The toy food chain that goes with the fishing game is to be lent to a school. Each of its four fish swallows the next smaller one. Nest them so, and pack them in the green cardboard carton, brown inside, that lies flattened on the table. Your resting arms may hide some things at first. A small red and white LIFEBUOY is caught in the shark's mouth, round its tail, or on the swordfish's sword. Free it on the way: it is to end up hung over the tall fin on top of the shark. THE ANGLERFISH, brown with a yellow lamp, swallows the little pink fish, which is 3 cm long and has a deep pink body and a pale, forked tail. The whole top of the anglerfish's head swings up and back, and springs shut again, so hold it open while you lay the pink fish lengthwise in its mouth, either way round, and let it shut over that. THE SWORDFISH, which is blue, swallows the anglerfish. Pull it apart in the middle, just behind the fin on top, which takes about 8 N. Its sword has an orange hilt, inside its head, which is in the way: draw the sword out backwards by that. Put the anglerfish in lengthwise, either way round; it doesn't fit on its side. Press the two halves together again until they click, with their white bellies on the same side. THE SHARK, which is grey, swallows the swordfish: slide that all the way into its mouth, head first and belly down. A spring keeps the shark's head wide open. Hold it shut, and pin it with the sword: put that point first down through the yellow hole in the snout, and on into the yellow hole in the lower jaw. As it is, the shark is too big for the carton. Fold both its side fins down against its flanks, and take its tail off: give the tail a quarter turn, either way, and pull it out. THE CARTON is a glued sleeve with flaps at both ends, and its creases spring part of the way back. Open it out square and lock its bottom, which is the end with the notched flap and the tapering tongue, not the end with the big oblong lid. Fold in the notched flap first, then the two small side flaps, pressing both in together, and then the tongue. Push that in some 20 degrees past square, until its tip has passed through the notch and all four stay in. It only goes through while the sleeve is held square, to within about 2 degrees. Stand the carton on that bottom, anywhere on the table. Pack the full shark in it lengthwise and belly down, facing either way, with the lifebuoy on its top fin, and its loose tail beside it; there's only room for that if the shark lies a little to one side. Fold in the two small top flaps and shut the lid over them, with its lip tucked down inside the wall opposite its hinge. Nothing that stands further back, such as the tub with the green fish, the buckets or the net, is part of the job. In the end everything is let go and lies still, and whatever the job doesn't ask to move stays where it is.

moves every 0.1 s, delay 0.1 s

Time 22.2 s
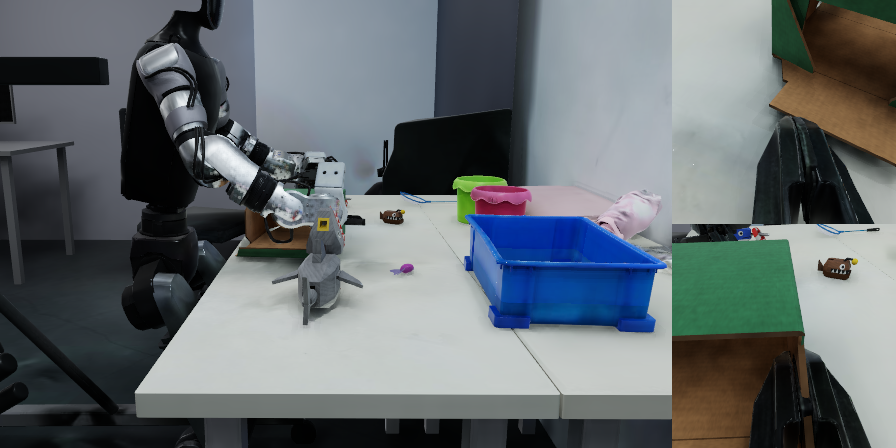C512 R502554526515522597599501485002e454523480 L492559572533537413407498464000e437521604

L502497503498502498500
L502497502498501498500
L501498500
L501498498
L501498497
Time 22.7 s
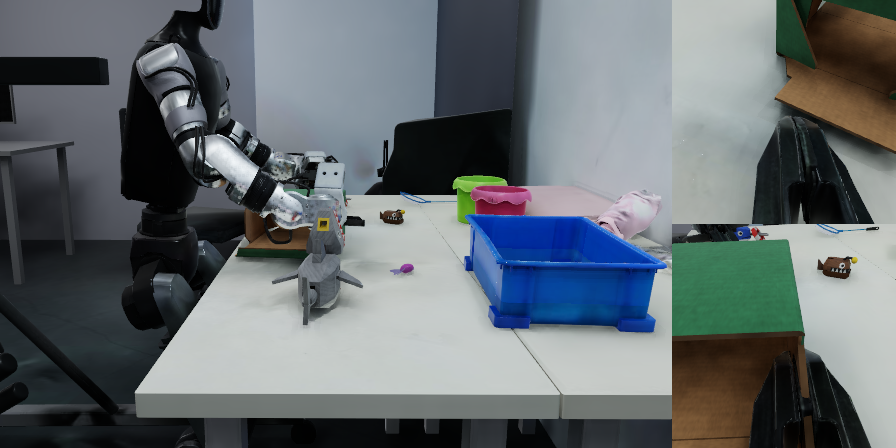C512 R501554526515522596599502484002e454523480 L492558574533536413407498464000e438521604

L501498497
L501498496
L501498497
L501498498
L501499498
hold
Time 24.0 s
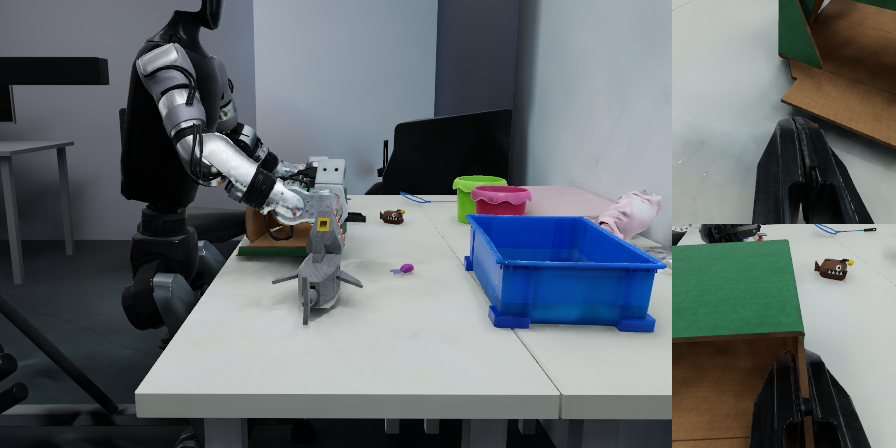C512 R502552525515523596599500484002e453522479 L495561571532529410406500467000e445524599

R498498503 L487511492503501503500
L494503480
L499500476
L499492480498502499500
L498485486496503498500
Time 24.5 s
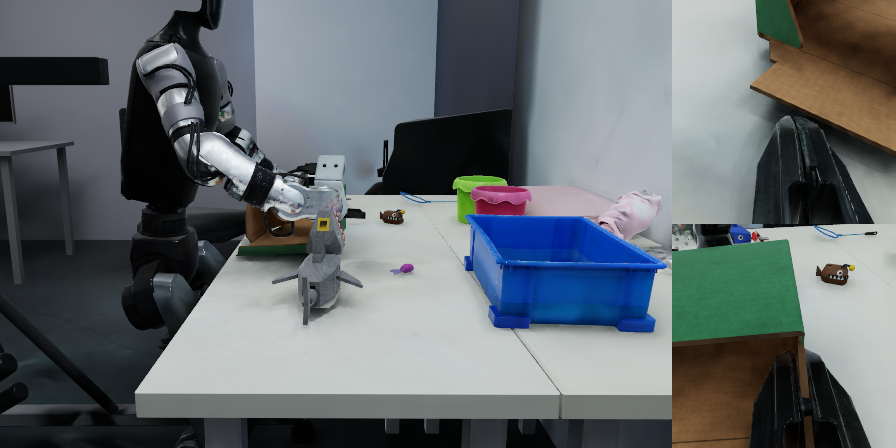C512 R502551526515522596599501485002e453522478 L491565566531530410406498467000e442526597

R500507501 L497478482492502497500
R500512500 L497475478490501497500
R501511500 L496479471490501497500
R501506498 L496482466490501496500
R501502499 L496491470493501498500
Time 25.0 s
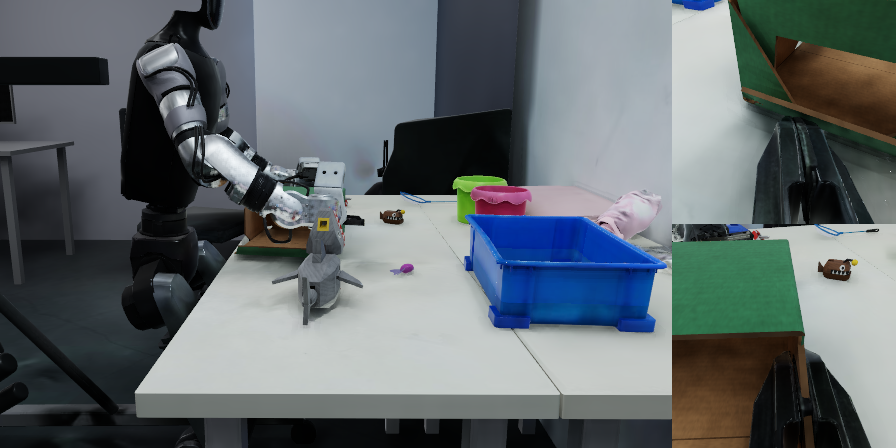C512 R501554526515521597599502484002e453523480 L490558558531519407405498468000e437527598

L496497476497502498500e499502496
L496501480
L495502480499502499500
R499500502 L495502480
R499500503 L494503479499503500500
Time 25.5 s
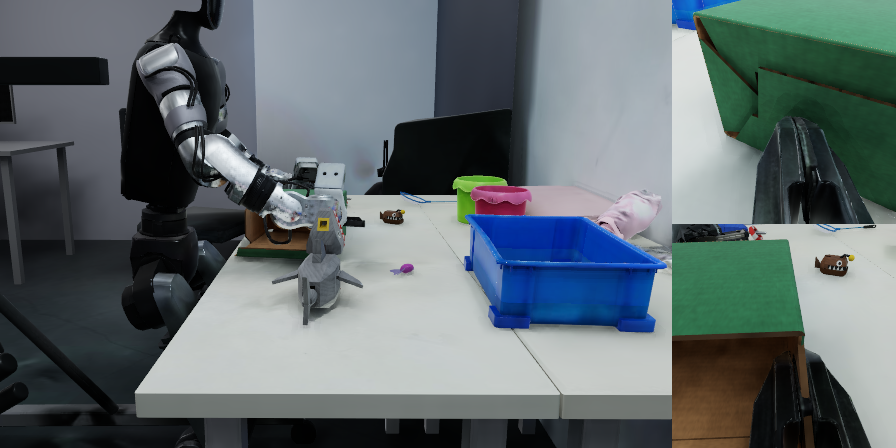C512 R502555525516522596599502483002e453523480 L490557551533515407406498466000e435528596

R499499505 L492503476499504500500
R498499505 L491504475499505500500
R498499505 L493503481499504500500
R499499504 L495501489499503500500
R499500503 L495500508501502501500
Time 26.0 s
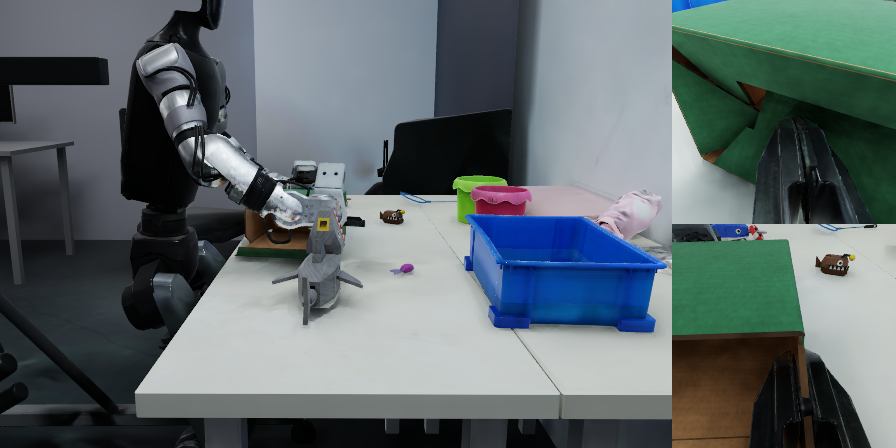C512 R502555525515523596599502484002e453523480 L489557544531513406405498468000e435529594

L496499524502502501500
L496498536503502502500
R501500497 L499497530
R501500497 L502496530504497502500
R501500498 L505495532506495503500
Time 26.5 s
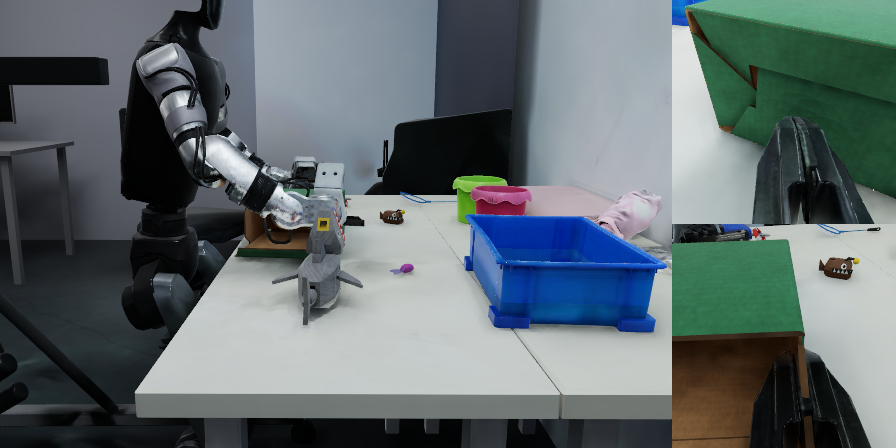C512 R501554527515521597599502485002e454523480 L488556554529517406404499471000e435526598

R501500498 L506494533508495503500
R501500498 L506494520504496502500
L505495517503497502500
L504496517503496502500
L504497519504496502500
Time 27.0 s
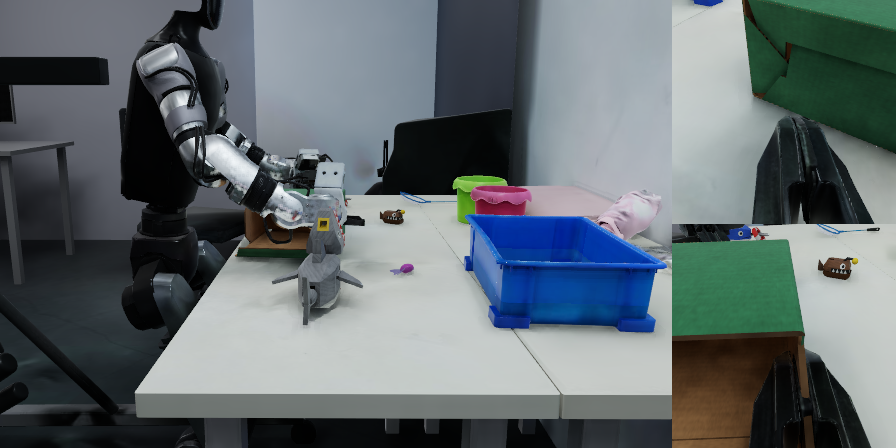C512 R501554526515522596599501485002e454523480 L490555565533526409406498465000e434522603

L503497515503497501500
L504497513503498501500
L503497511502498501500
L502498510502498501500
L502498509
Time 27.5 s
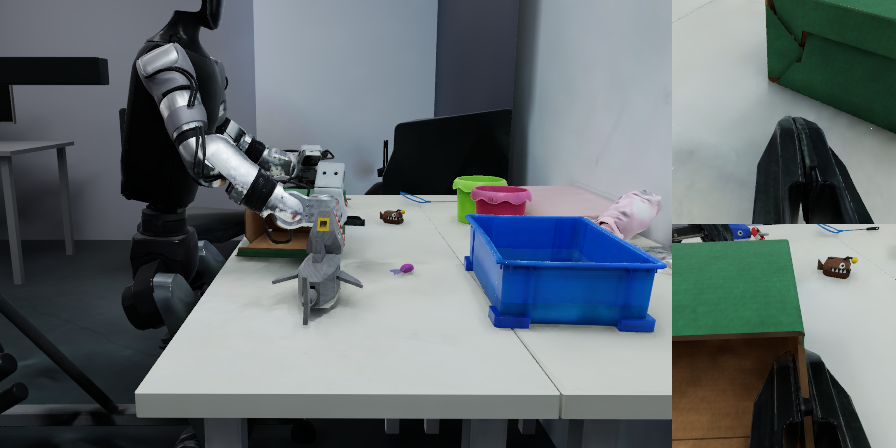C512 R502554526515522596599501484002e454523480 L491554571535530411407498463000e434520606

L502498509502498501500
L502499509502498501500
L502499509502498501500
L501499505
L501499504
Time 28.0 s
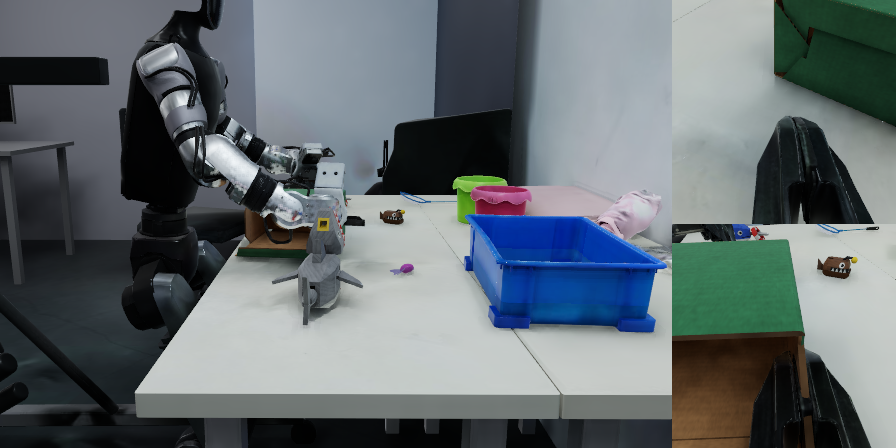C512 R502554526515522596599501484002e454523480 L492553573536532412408498462000e434519607

L501500503
L501499503
L501499503
L500500503
L501500501
hold
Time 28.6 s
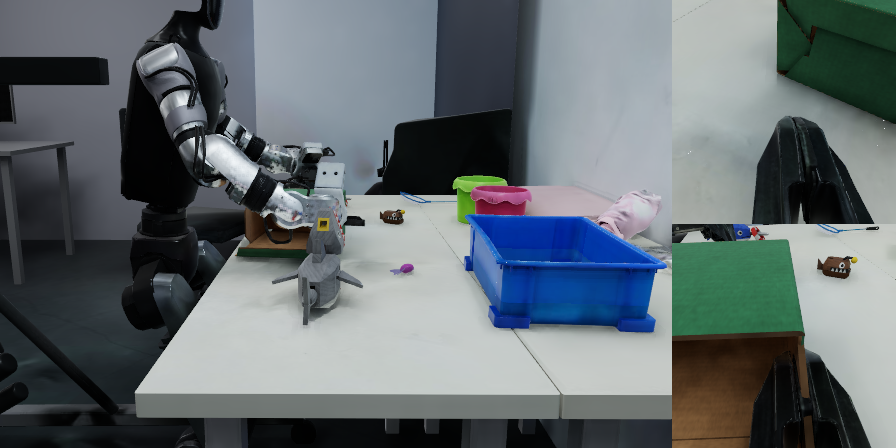C512 R502554526515522596599501484002e454523480 L492553574536533413408498461000e433518607

hold
R500500500500500500519 L502497507501492501540
R500500500500500500519 L504494514502485502540
R497495487493501501513 L505490516502480502537
R495490473485502503500 L508488515502480502518
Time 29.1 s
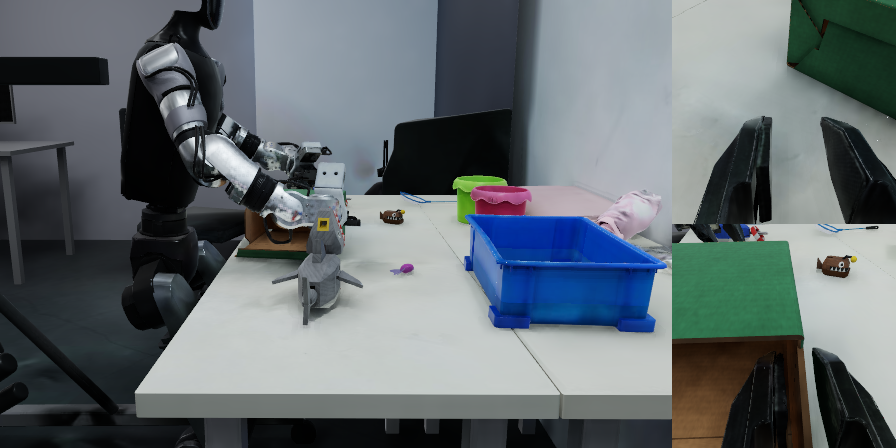C512 R502554525516523596599501484019e453523479 L491553577545536418413496451036e430517609

R494491480487501502500 L507490509501487500506
R500500500500500500500 L500500500500500500500
R500500500500500500500 L500500500500500500500
R500500493 L499502501
R499497493496500500500 L498501501
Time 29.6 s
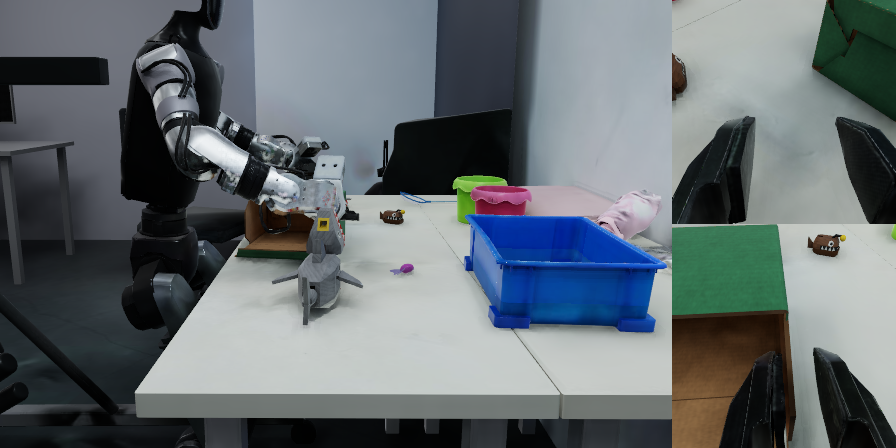C512 R502553518518534592598501481019e450519472 L493551580554538425420496440048e426514610

R499500502
hold
R495487501497500501500 L503496505501493500500
R491472502495501502500 L506493510501487501500
R489466505495500503500 L507491511501485501500
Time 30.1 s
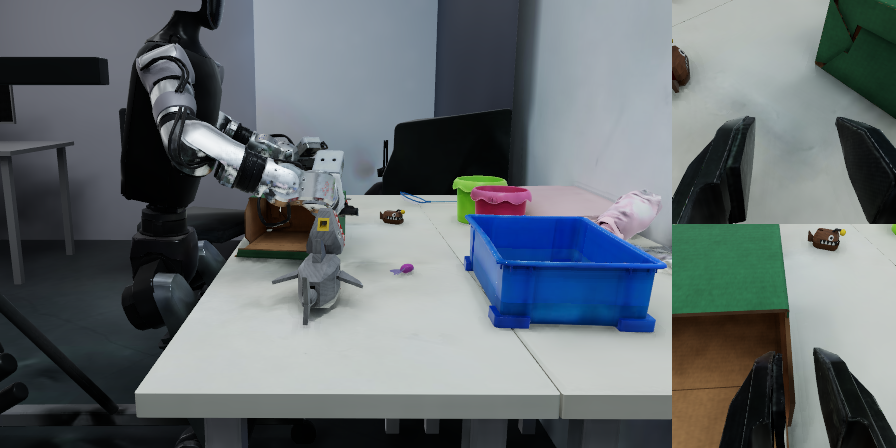C512 R501550516518539590598500481019e449517469 L493551582557539428423496436048e424513611

R478476511501499502512 L507490512501485501500
R467489510505499501512 L505491513502484501500
R469494508506500499507 L504493511501486501500
R470492508507499497500 L505492511501486501500
R467492508507499496500 L505492514502485502500
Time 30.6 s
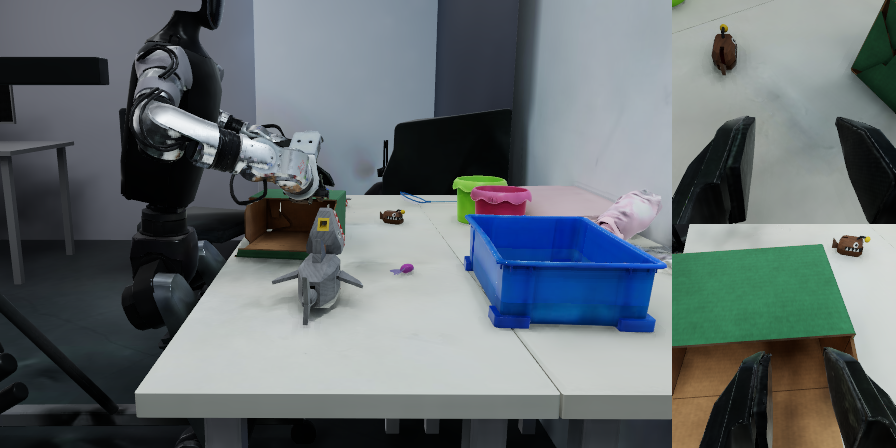C512 R489544519516539591598504481031e440511461 L495548587571543444440496420048e419509612

R470494506506499497500 L503494512502487502500
R469492507506499496500 L504493512501486502500
R466494507506499496500 L504493513501485502500
R468495506505499497500 L503494512501486502500
R469495506505498497500 L503494513502486502500
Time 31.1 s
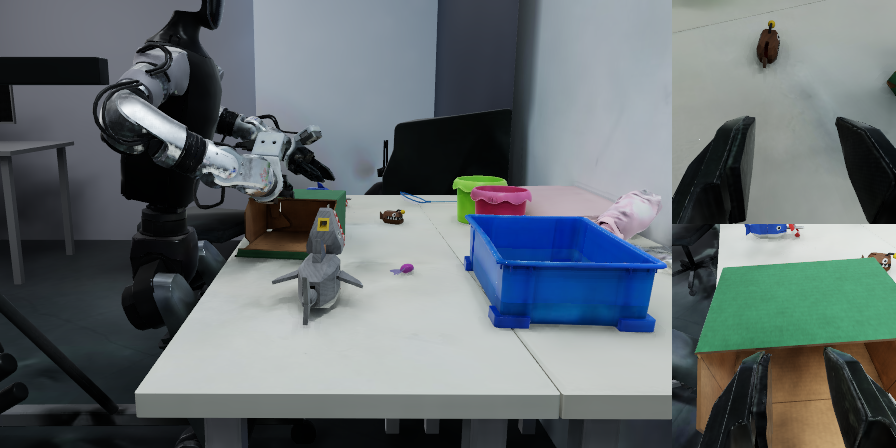C512 R474543521516531594598504482031e429508459 L496545592580547462459496409048e416507612

R466496506505498497500e475498501 L503493514502485502500
R467498506505498497500e476499502 L502494512502487502500
R477505505507499496500 L502494513502486502500
R484512504508499496500 L502494514502486502500
R485518503508499499500 L501495513502486502500
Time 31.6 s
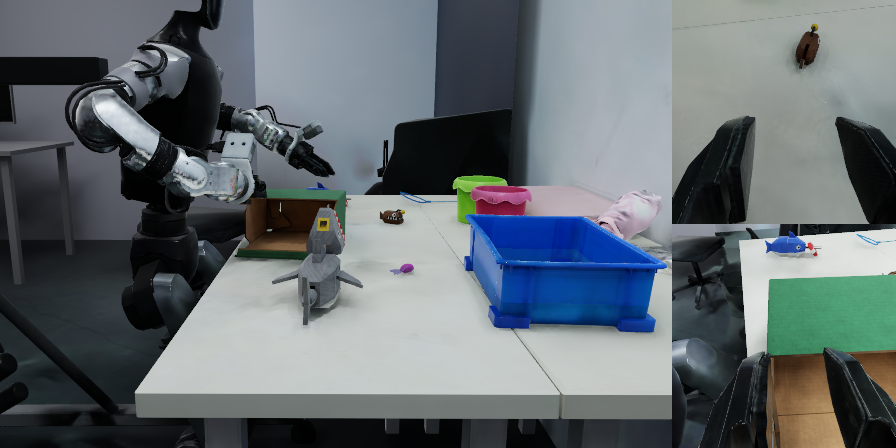C512 R463543523517521596598501482031e421509460 L498543598584550480479497402048e415506613

R487518502506499500500 L501496511501488502500
R491516501504498500500 L500497509501491502500
R493514501503498500500 L501497508501493501500
R493512501 L501497506501494500500
R493510502502499502500 L501497505501495500500
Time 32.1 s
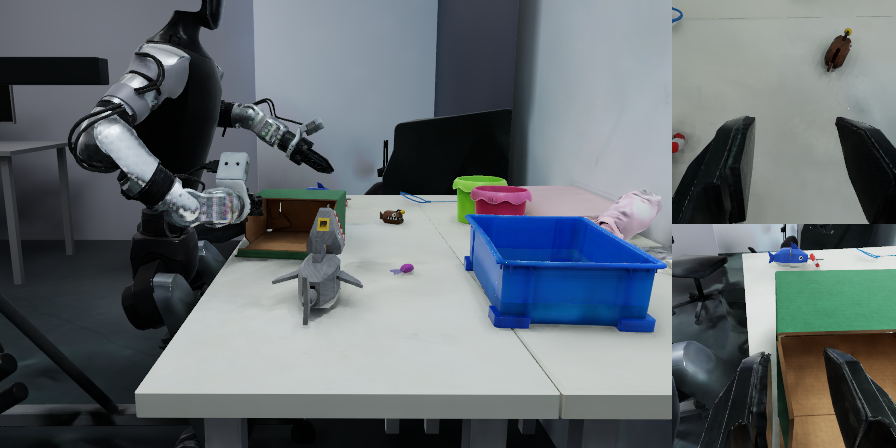C512 R461548524517512598598500483031e419517465 L498541602585553494493499400048e415506613

R493509502 L500498505501495500500
R493509502502499501500 L500498505501495501500
R493509502502499501500 L501498505501495500500
R494507502 L500498504501497500500
R493505501 L500499503
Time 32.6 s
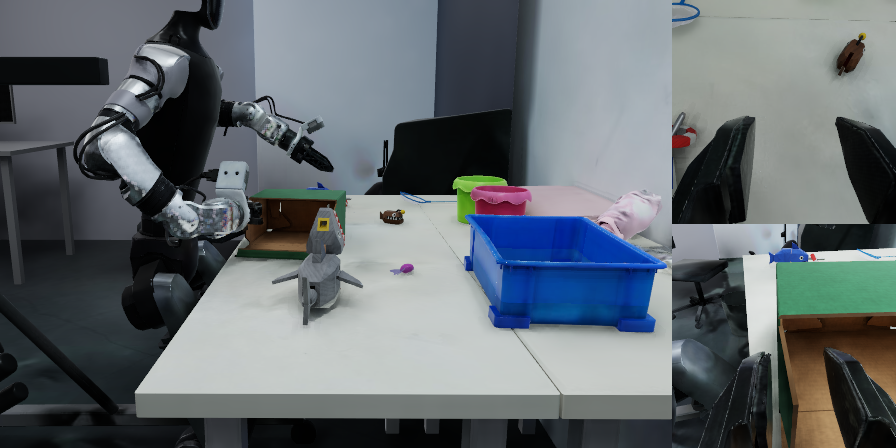C512 R461551524517510598598500483031e420520468 L498541603584554500500499400048e416506613

R493503501 L500499502
R493502502
R494502502
R494502502
R495502502
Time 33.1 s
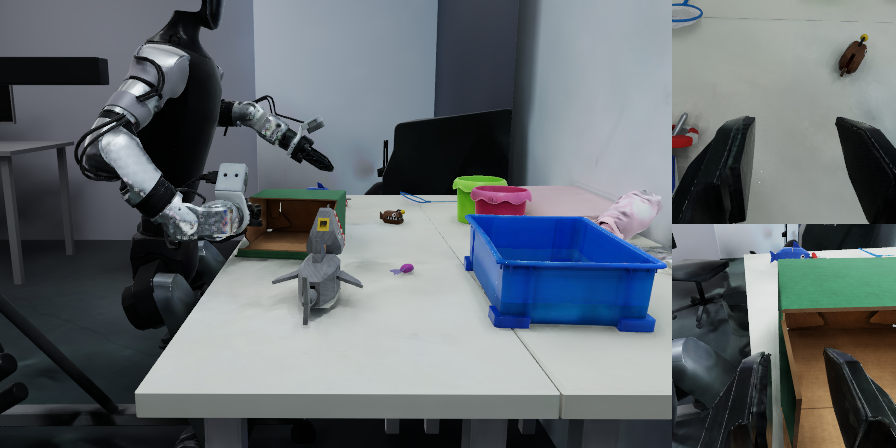C512 R461552525517510598599501483031e420520468 L498541603584554500501500400048e416506613

R496502501
R498501501
hold
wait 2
R501502508501500500500
R502503517502500500500
